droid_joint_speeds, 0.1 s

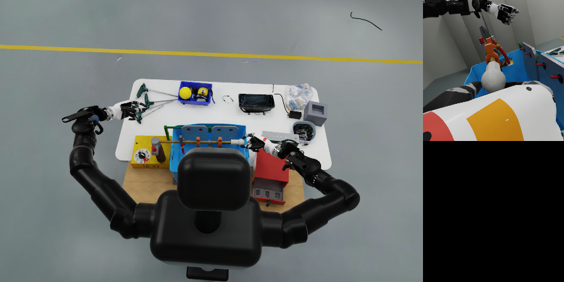R joints 52 -51 12 87 -22 5 4, 423 -128 251, -2 100 1, 94 2 -34, 29, tips -40 126 185, -43 176 203, -47 126 145, -65 132 133, -87 137 128. L joints -75 48 5 -35 -10 -46 17, 532 320 336, 26 -97 0, 82 22 -53, 30, tips 36 105 197, 39 171 208, 41 119 149, 61 124 139, 84 127 136. Camera -169 -10 1284, 50 2 -87, 6 -100 2

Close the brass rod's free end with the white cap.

[0.03, 0.05, 0.00, 0.08, 0.01, -0.11, -0.08, 1.00, 0.000, 0.000, 0.000, 0.000, 0.000, 0.000, 0.000, 0.000, 0.000, 0.000, 0.000, 0.000, 0.000, 0.000, 0.000, 0.00, 0.00, 0.00, 0.00, 0.00, 0.00, 0.00, 0.64, 0.000, 0.000, 0.000, 0.000, 0.000, 0.000, 0.000, 0.000, 0.000, 0.000, 0.000, 0.000, 0.000, 0.000, 0.000]
